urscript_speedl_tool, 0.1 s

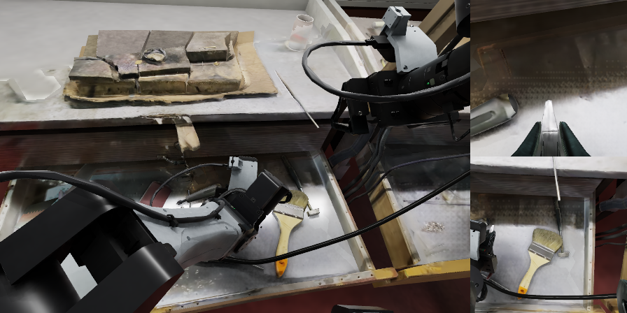R 225 254 269, -10 89 45, 98 0 21, 98. L 61 549 290, 3 69 72, 100 -1 -3, 13. Camera 622, 8 81 58, 99 -10 0

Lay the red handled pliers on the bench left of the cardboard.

speedl(in_tool([0.000, 0.000, 0.000, 0.00, 0.00, 0.00]), a=5) # right
rq_move(0) # right
speedl(in_tool([0.072, -0.188, -0.142, 0.14, 0.02, -0.11]), a=5) # left
rq_move(255) # left
